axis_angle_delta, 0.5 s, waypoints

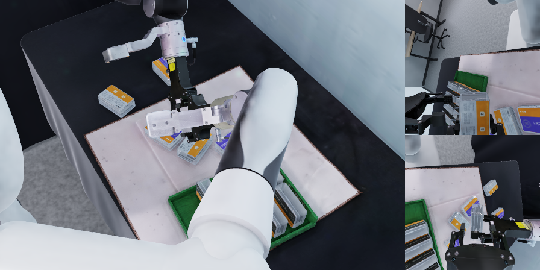R 402 -3 205, -22 67 -71, 21 74 64, 52. L 424 40 149, -21 -74 -64, -21 68 -70, 57. Camera 141 -550 932, 30 54 -79, 88 -48 0

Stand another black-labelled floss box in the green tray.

right position: -0.5 2.2 -2.4; rotation: 0.50 -0.44 -0.75 0.3; gripper: 5.2
left position: 0.0 0.0 0.1; rotation: -0.98 -0.19 0.06 0.4; gripper: 1.6
